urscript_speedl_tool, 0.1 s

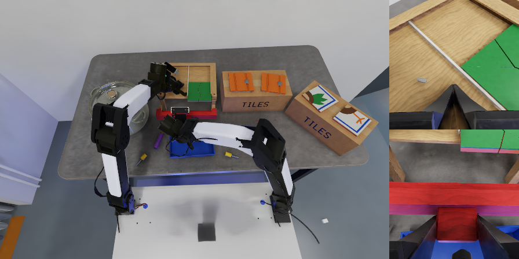R -53 755 450, 2 66 75, 100 -2 -1, 40. L -75 732 629, 52 64 57, 74 0 -68, 0. Camera 862, -2 88 47, 100 2 0

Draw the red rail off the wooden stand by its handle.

speedl(in_tool([-0.004, 0.003, 0.002, -0.03, 0.00, -0.03]), a=5) # right
rq_move(255) # right
speedl(in_tool([0.000, 0.000, 0.000, 0.02, 0.03, 0.02]), a=5) # left
rq_move(254) # left
